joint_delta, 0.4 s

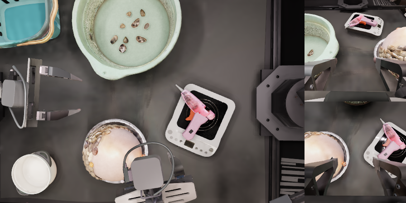R joints 34 14 1 -30 88 117, -126 -95 174, 50 14 -86, 23 -97 -3, 66. L joints 7 -17 58 51 -15 -43, 21 91 152, -7 -87 -49, -100 7 2, 65. Camera 22 -132 689, -3 8 -100, 0 -100 -8

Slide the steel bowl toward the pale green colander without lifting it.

R533746161584597547500
